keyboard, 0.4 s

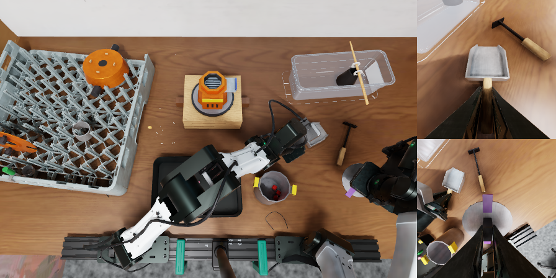R 381 617 103, 16 95 28, 79 5 -61, 14. L 292 771 263, 68 65 34, 45 -1 -89, 14. Camera 789, 0 94 33, 100 0 0

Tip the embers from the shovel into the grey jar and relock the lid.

R> x14 L> d4 r4 s1 e1 x14
